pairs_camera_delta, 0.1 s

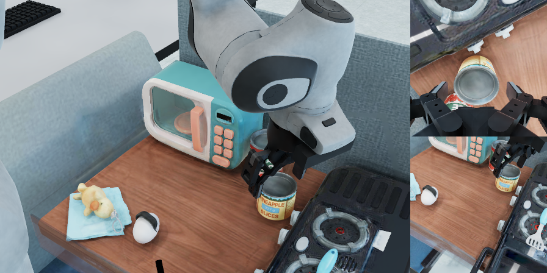R 121 78 821, -9 72 69, -85 31 -43, 85. Camera 613, 0 -80 -60

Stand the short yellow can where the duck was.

position x=+1 y=+12 z=+10 rotation rx=+0.2 ry=+0.2 rz=+0.0 grip=+1
